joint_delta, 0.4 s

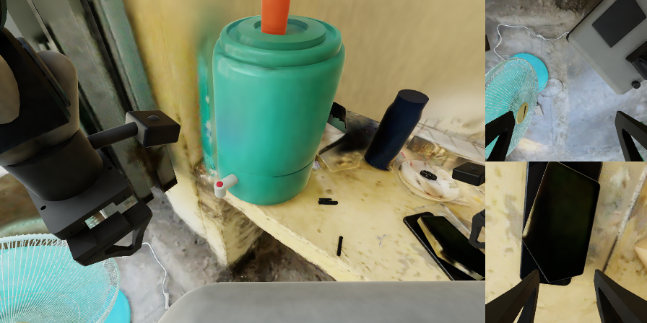R joints -83 95 -96 -116 62 55 -15, 278 -392 86, 6 -2 -100, 41 -91 5, 48. L joints -134 88 -104 -139 83 82 -23, 217 215 250, 8 -1 -100, -70 -72 -5, 89. Torso joints 320. Base. Camera 64 59 500, 71 0 -71, 0 -100 0

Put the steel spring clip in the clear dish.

R505476498494343382431501 B500500500
